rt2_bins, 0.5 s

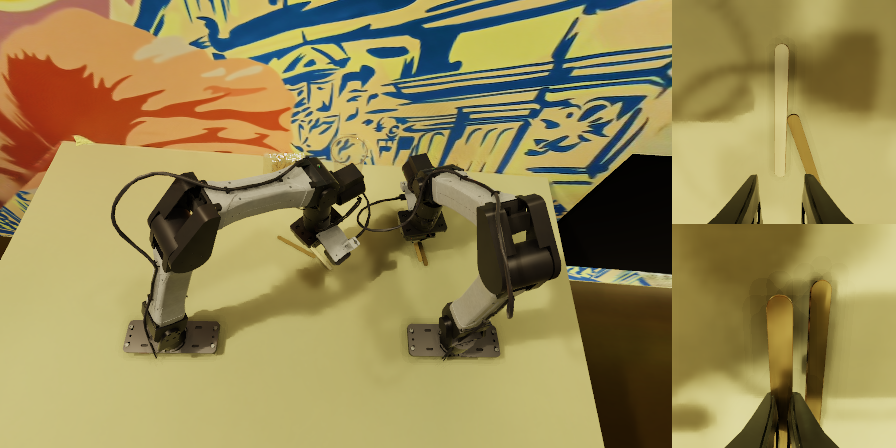R 244 -243 43, -1 -1 -100, 18 -98 1, 8. L 215 -2 82, 0 2 -100, -69 72 2, 23. Camera -192 -32 925, 47 -2 -88, 1 -100 2

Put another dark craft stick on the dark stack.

0 128 128 128 128 128 128 240 128 128 128 128 129 128 193
